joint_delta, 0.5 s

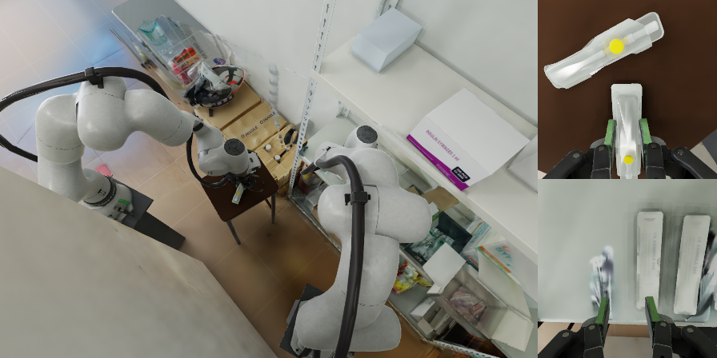R joints 27 31 -10 -121 15 159 28, 585 -309 806, 13 5 -99, -34 -93 -9, 44. L joints -45 34 -6 -127 5 160 -62, 318 52 738, -4 0 -100, 16 -99 -1, 29. Camera -24 -264 1938, 33 17 -93, 46 -89 0

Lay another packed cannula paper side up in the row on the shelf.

R348392687392723486289499 L739445314482305426712471
